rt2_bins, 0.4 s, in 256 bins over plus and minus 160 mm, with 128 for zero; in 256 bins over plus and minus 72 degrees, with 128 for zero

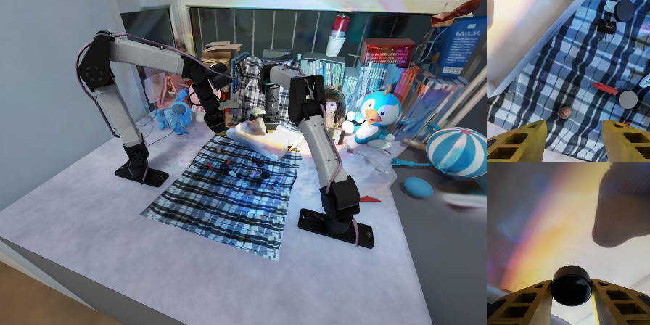R 391 -47 53, -1 -1 -100, 94 34 -1, 31. L 216 97 122, 15 -31 -94, -92 -40 -1, 45. Camera -417 -215 532, 73 26 -63, 33 -94 -1

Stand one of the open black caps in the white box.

0 127 129 129 128 128 128 202 119 77 95 129 130 116 146
